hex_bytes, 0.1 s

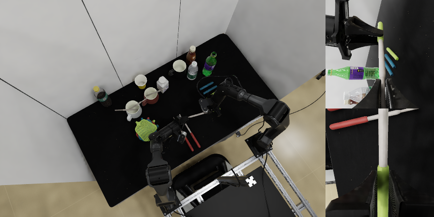R 233 1222 355, -23 93 -27, -36 18 92, 13. L 109 1197 304, 74 34 58, -12 91 -38, 5. Camera 1362, -1 96 29, 100 1 0

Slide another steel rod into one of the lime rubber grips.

8247FE802800800800E3C810803823800800800FA7
